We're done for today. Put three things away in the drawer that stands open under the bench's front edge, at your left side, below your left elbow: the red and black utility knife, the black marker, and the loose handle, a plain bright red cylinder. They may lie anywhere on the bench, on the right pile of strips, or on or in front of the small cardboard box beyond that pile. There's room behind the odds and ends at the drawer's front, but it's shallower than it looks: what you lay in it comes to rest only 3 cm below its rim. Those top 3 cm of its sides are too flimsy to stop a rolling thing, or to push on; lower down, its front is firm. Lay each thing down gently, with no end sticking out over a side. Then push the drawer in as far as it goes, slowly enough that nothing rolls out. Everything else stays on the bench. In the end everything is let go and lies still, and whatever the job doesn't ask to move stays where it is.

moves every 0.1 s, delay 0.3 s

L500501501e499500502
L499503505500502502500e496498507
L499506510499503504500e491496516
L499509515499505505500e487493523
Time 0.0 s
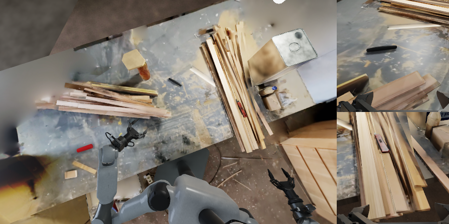C579 R672737203493559580600500508090e624703069 L460733277553556563576501435089e417705142

L499513519499507507500e485491530
L498517524498508509500e483489538
L499519528498509510500e483488546
L501521532498511512500e485486552
L503523535497512514500e487484559
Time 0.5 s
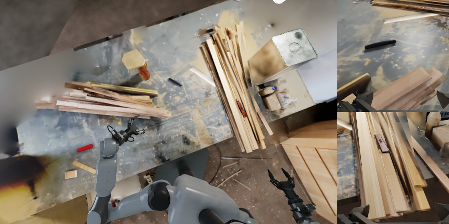C579 R672737203493559580600500508090e624703069 L460737284553562558569508428089e412703153

L505524538497513515500e491483564
L507526540498514516500e496482567
L509527542498514517500e503482570
L512527543497515519500e509482574
L515526544498516520500e517482575
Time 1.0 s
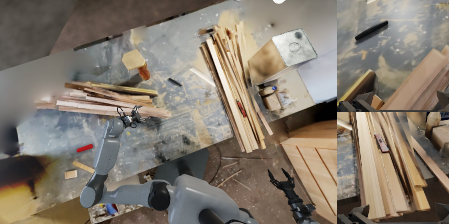C579 R672737203493559580600500508090e624703069 L462748302547576544548520415089e406695182

L517524545499517520500e524483573
L520520545499517521500e531484571
L522517545500517522500e538483568
L526514544501517521500e544485563
L527512542501516521500e548487557
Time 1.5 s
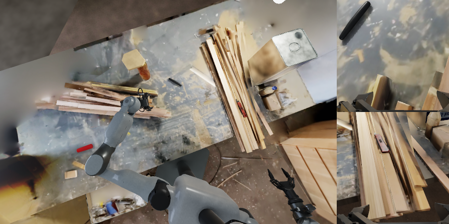C579 R672737203493559580600500508090e624703069 L471761324528591531511529405089e414686219

L529508540502515521500e553489552
L532505537503515521500e554491545
L533501535503514520500e555493539
L535498531503513518500e555495532
L534496528504512517500e552496526
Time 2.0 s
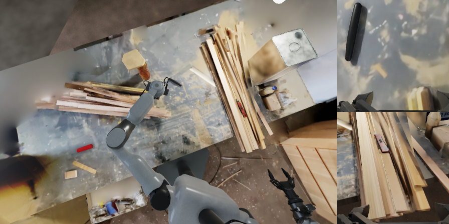C579 R672737203493559580600500508090e624703069 L487766346500596530471528409089e437679249

L533494524504511515500e548497520
L531493520504509513500e543498515
L526492517504507511500e537498511
L522494512503506509500e530499508
L515496508502505507500e521500505
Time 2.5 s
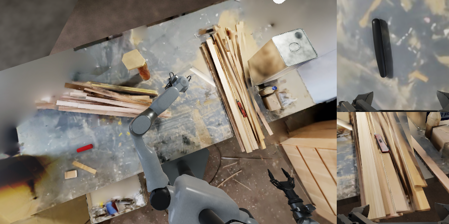C579 R672737203493559580600500508090e624703069 L506764361479590539443521421089e463676264

L508498505501502504500e512500502
L501500502e505500501
L498501501
L498501500
L498501500
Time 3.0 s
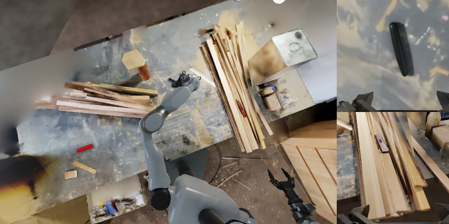C579 R672737203493559580600500508090e624703069 L515761365472585544434517427089e476676268

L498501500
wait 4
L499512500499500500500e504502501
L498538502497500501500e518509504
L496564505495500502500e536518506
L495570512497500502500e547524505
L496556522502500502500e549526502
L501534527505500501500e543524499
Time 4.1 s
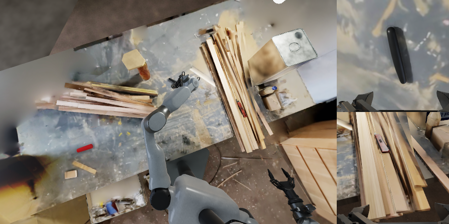C579 R672737203493559580600500508090e624703069 L515772366472587542434515426089e481678268

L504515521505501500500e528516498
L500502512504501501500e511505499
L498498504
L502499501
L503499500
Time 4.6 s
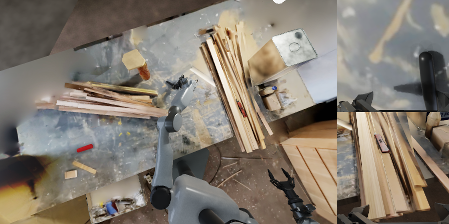C579 R672737203493559580600500508090e624703069 L516793374472585544433516427089e500688269

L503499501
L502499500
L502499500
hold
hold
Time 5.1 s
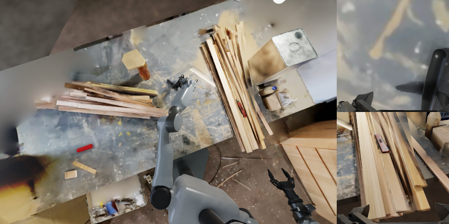C579 R672737203493559580600500508090e624703069 L516793375472585545433516427089e500688269

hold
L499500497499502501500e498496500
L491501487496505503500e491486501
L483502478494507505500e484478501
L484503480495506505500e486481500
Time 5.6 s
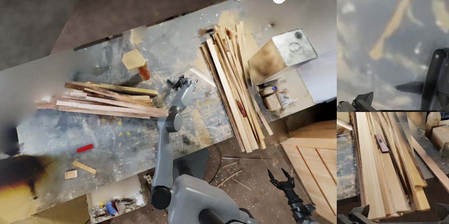C579 R672737203493559580600500508090e624703069 L516793374472585545433516428089e500687269

L494503488497503502500e494491500
L500502495
hold
hold
hold
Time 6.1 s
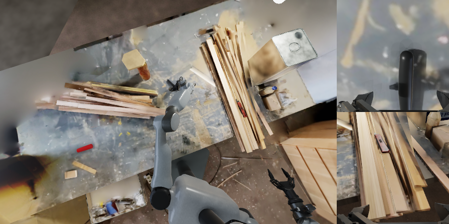C579 R672737203493559580600500508090e624703069 L511794367470586542427508432089e496681270

hold
L500501501500500500460
L499503502500500500460
L499504502501500500466
L499504502500500500485
L499504502500500500495
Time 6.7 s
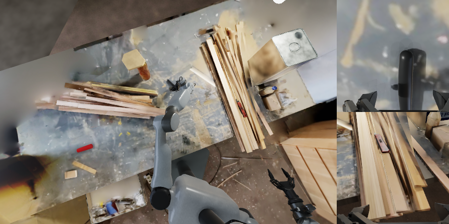C579 R672737203493559580600500508090e624703069 L511794367471586542427508432070e495681270

L499504502
L500504502
L499504502
L500500500
L500500500
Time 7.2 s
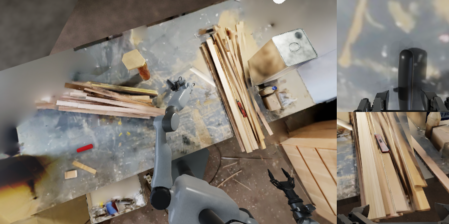C579 R672737203493559580600500508090e624703069 L510796368471586542427508432046e496683270

hold
hold
hold
hold
hold
